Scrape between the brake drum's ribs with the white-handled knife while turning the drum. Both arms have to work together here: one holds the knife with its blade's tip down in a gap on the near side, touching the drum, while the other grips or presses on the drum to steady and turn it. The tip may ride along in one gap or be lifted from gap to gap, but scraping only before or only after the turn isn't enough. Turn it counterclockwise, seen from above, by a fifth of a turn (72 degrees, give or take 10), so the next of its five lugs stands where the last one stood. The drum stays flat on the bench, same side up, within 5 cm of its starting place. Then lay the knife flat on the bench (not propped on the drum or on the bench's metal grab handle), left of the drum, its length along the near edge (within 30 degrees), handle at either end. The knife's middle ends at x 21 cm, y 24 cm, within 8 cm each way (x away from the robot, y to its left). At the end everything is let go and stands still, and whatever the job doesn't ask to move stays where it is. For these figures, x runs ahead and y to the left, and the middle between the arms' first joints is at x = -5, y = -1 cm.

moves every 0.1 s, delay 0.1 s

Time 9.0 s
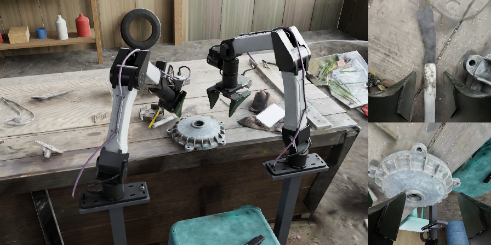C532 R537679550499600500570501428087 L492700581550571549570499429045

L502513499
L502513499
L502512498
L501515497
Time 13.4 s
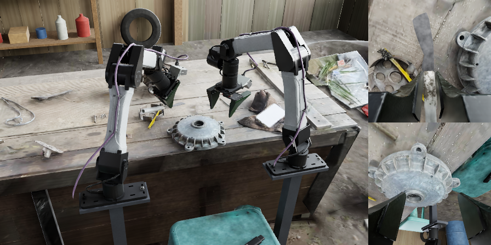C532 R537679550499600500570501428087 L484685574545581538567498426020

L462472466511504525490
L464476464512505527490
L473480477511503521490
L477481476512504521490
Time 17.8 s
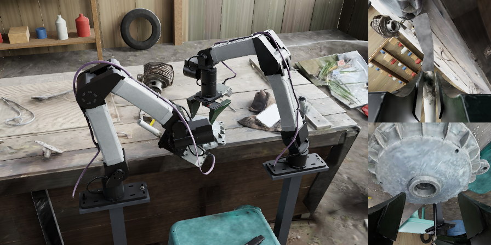C532 R518685543502600498570497428087 L484677505492564577452565441020

R493500506502500503500 L497488506510500500490
R493499506503500503500 L496489506510499500490
R493500506503500503500 L496489506510499500490
R493499506502500503500 L496489506510499500490
R493499506502500503500 L496488506510499500490
R493499506502500503500 L496489506510499500490
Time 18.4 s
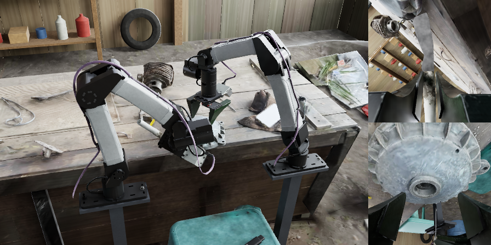C532 R518685543502600498570497428087 L484677505492563577451565441020

R494499506502500503500 L496489505509499500490
R494499506502500503500 L496490505508499500490
R494499506502500503500 L497490505508500500490
R494499506502500503500 L497490505508500500490
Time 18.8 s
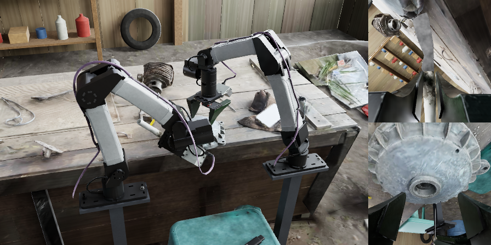C532 R518685543502600498570497428087 L484677505491562578451565442020

R494499506502500503500 L496490505508499500490
R494499506502500503500 L496490505508499500490
R495499505 L496490504508499500490
R497500504 L497490504508499500490
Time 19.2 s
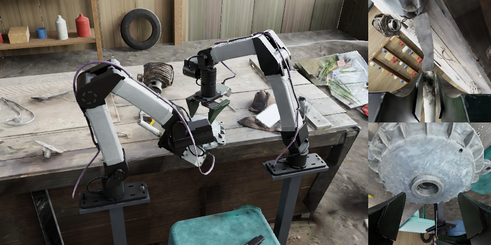C532 R517685544500600499570499428087 L484677505492562578451565442020

R498499503 L497490504508499500490
R499500502 L497490505508499500490
R499500502 L497490505508499500490
R499500502 L497490505508499500490
R500502501 L497490505508499500490
R501505501 L497490505508499500490
R502506500 L497490505508499499490
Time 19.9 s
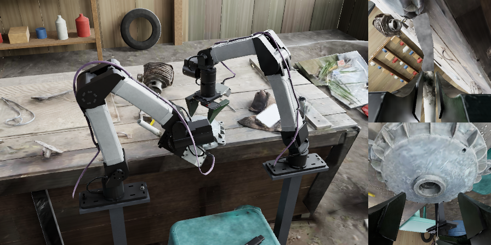C532 R517685544499600499570500428087 L484677505492562578451566443020

R502507500 L497492504507499500490
R501507500 L497493503505499500490
R500505501 L498494502504500499490
R500505501 L499494502504500499490
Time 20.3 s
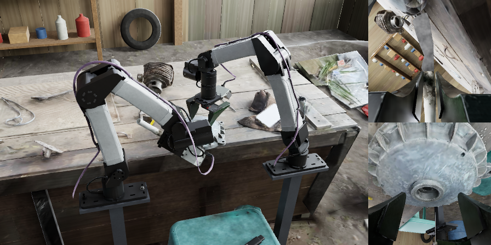C532 R517688544500600499570499428087 L483676506491559580451567445020

R500506502 L499494502504500499490
R500505501 L499494502504500499490
R500506501 L499494502503500499490
R500507502 L499494502503500499490
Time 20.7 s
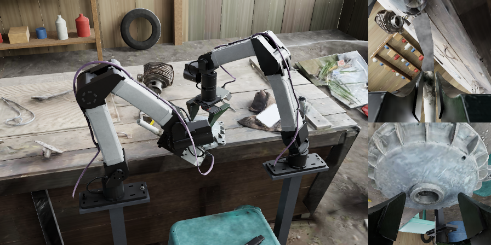C532 R517689544499600499570500428087 L483676506491559580451567445020

R500507501 L499494502503500499490
R501509501 L499494502503500499490
R500500500 L499494502503500499490
R500500500500500500500 L498494502503500500490
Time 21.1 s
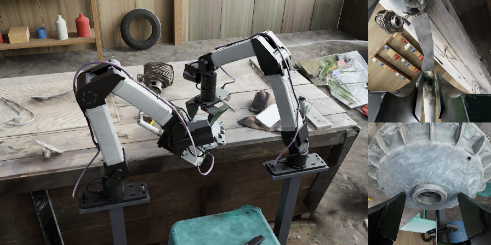C532 R516690544497600500570502428087 L483676506491559580451568445020

L498494502503500500490
L498494501
R501500500500500500460 L499495501
R501500500500500500460 L499495501
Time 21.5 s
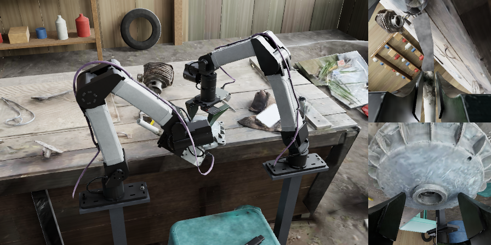C532 R516690544497600500570502428079 L483676506491559581451568445020

R502501500500500499460 L499495501
R504503500500500498460 L499495501
R504503500500500498460 L499495501
R504503500500499498460 L499495501
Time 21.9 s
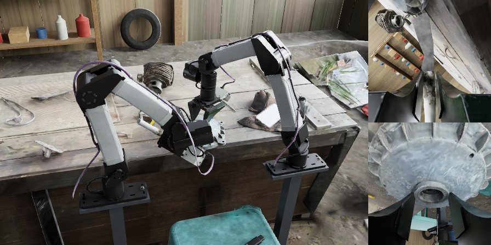C532 R516689544496600500569503428055 L483676506491559581451568445020

R504503500 L499495501
R504503500 L500496501
R504503500 L500497501
R504503500
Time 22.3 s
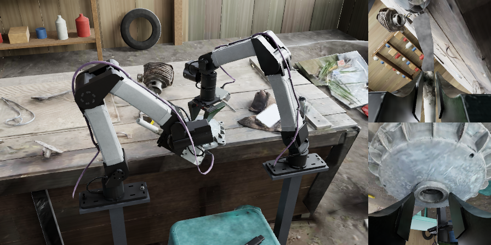C532 R516689544496600500569503428055 L483675506491557582451569446020

R504503500
R504503500
R504503500
R504503500
R503503500 L506504506
R504503500 L512508512
R504503500 L515512516
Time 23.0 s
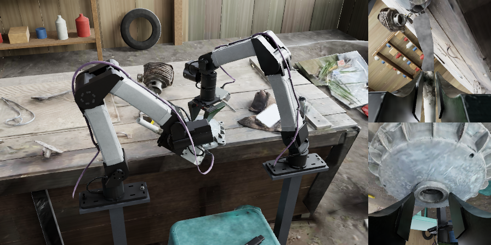C532 R516689544496600500569503428055 L484675507492557582451569447020

R504503500 L515516518
R504503500 L512512514
R504503500 L510512510
R504503500 L508514507
